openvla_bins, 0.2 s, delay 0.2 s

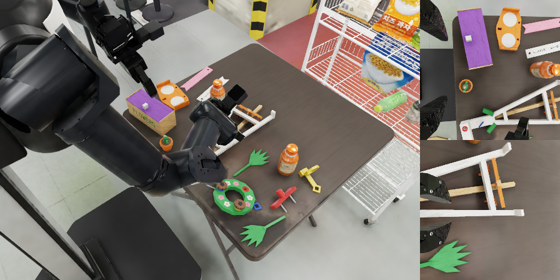R 102 -23 1197, 44 24 87, 61 63 -48, 33. L -207 -156 1072, 17 52 84, 61 62 -50, 94. Camera 820, 0 -63 -78

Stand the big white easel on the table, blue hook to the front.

130 129 132 128 128 128 87 128 128 128 128 128 128 255
